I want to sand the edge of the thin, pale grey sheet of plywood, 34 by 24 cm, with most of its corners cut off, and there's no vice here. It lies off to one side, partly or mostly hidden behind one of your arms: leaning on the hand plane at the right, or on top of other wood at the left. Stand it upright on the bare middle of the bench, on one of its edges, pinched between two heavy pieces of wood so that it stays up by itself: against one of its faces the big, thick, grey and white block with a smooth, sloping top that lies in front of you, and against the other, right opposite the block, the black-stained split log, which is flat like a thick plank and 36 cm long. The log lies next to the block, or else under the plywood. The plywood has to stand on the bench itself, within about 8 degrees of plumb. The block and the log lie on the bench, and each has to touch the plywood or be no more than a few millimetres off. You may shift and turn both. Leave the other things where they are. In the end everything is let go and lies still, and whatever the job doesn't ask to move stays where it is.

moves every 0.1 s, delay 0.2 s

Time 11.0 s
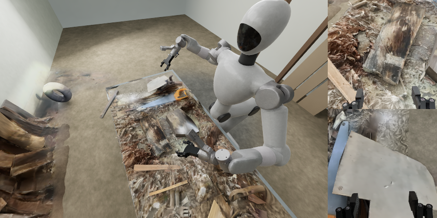C551 R501673510442575469454500589071e614649519 L526680326439562550564501577071e640659307

R513496534502502497500e512469515 L509497520499511499500
R510500526503501496500 L506497514500508500500
R508500520502501497500 L505498511500506500500e500486489
R507498518501501498500 L505498511500506500500e501483487
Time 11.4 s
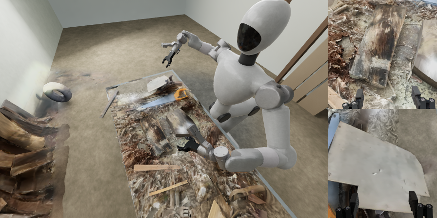C551 R505671521443578472456500590071e618641523 L529679333447562557573500568071e640655302

R507498518e507479507 L505499508498505499500
R506498515501501498500e507476508 L503499508499504500500
R507502514502501497500 L503499507500504500500
R504501510 L503499505500503500500e500489492
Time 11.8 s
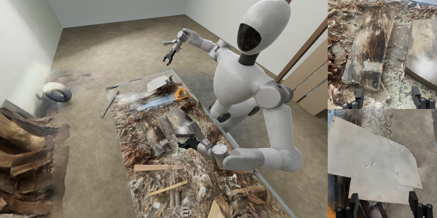C551 R507670527445579473457501590071e619636525 L531678337451563561578500562071e640651299

R503499508 L502499504500502500500e500486491
R502499507501501499500e503485504 L502500502499502500500
R502499507e503482505 L501499504499503500500
R504501508 L501499504
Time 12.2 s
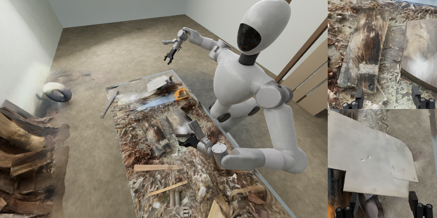C551 R509670531446580474458501591071e620632526 L532678339454562563580500559071e640648297

R504500507 L501499503500502500500
R502500504 L501500502e500492495
R501500502 Le501492495
hold
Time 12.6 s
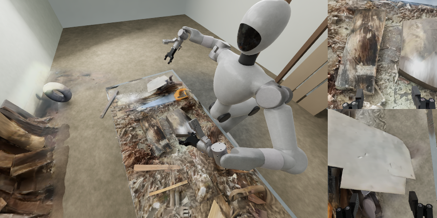C551 R510669533446581475458500591071e621628527 L532678341456563564582500557071e640647297

hold
hold
R502503497503497503495 L488507505502495498491
R504506494506495508495 L475514510505491496491
R506507492506495509500 L474516514506491496494
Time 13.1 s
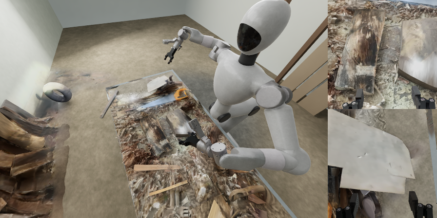C551 R510669533446580475457499590071e622628527 L531678341455563564581500558069e639646296

R506507492505495509495 L473516513505490496490
R505507491506494509495 L472517513505490496490
R505507492506494509500e518506488 L474515513505491496493
R505506492506494509495 L474516512505490496490
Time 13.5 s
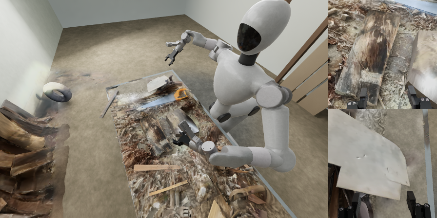C551 R511672530438575478451485586065e629632522 L520685345450561561572490569057e632653301

R507508492506494509495 L472517513506490496491
R506508492505495508500 L474516514506491496494
R506507492505495509495 L474515513505491496490
R505506491506494510500 L472516514506490495490
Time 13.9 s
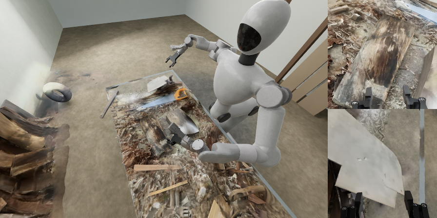C551 R513674527431569478446470579059e636635517 L509692349444560558560481578045e624661309

R505507492505495509500 L474515513506491496493
R505506491505495509495 L473514513506490496490
R505506491506494509495 L471515512506489495491
R505507491505495508500 L473514513506491496494
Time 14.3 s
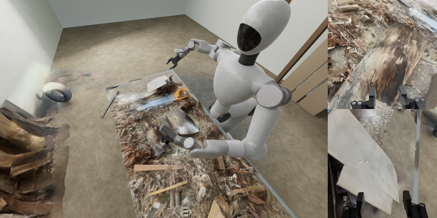C551 R515677524424561478444456571054e641638511 L498698354440559554547472584034e616666318

R505507492505495509495 L473514512505490496490
R505506491506494510495 L471515512505489496491
R505507493505495509500 L473513514506491496493
R504507493505495509495 L473514512506491496490
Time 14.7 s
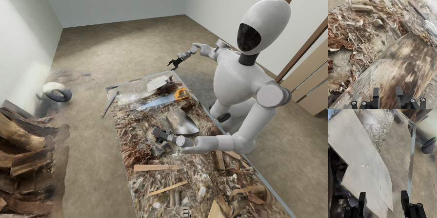C551 R517679520418552476445443561048e645640505 L487705358436560548532463587022e608669329

R505507492506494509495 L471515512506489496491
R505506492505495509500 L473514513506490496494
R504506493505495509495 L473513513506490496490
R504507492505495510500 L470514512505489496491e474486516
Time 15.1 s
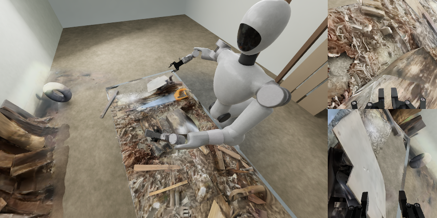C551 R519682517414544473448431550043e647643500 L476712363433560544517455588009e599669339

R504507492505495509500 L472513513505491497500e474484512
R504510492505495509495 L486508506502496498500
R504512492506494510495 L496501502
R502519495503496508500
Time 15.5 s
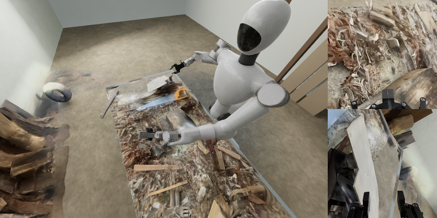C551 R521685514412535469454420539038e648648496 L466718367431561539503449586000e590665346

R499521498501498505500
R498516499500499503500 Le500498491
R498512499e496503502 Le500498490
R498512500e497499505 L500502497
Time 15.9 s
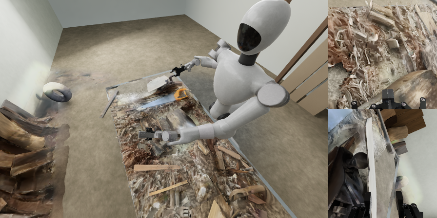C551 R522692512411529465460414532035e645654492 L465718368431560539502447585000e589664346

R499512500
R499509500 L500499502
R498506500
R498506500e499497506 Le500498490
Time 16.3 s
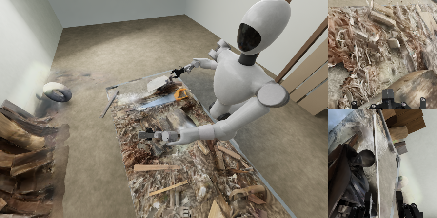C551 R522697512411528465460414532035e644655493 L465718367431561539502448585000e589664344

R498506500e499496507 Le500497490
R500507500 L500501497
R500506500
R499503499
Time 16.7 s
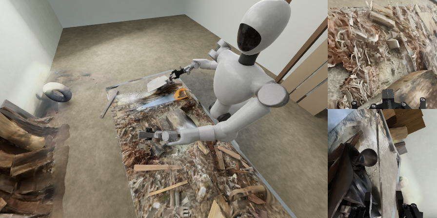C551 R522699512410528465461414532035e643654494 L465718367431561538502448586000e589663342

Re500498503
Re500497503
hold
hold
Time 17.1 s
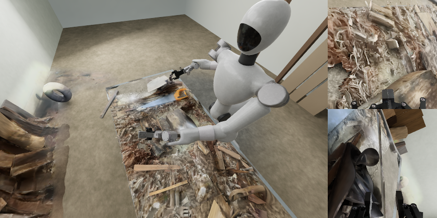C551 R521700512410527465461414532035e643655494 L465718368431561539502448585000e589663342

hold
hold
R494502498 L498509501498501502500
R488503496 L496517502496503504500
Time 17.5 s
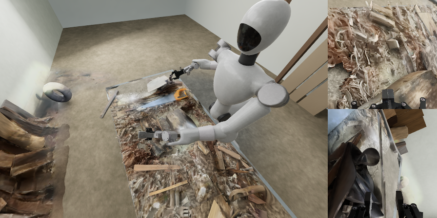C551 R521700512411528465461414532035e642654495 L465718367431561539502448585000e588663342

R484503494 L497522504495504503500
R484503493 L496521503495504503500
R485504493 L495520504495504504500
R485504493 L495521504495503504500
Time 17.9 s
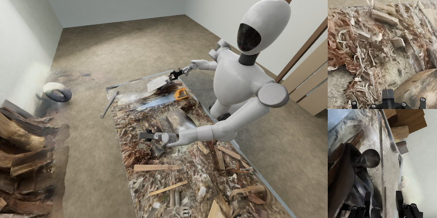C551 R517702511411528465460414532035e640656495 L464724367429559538508453588000e586661343

R484503494e491504505 L502513507498504502500
R484503494e491504505 L509504509502504499500
R490501496501499500465 L512501508504504499500
R496499498500500500465 L513502508505504499500
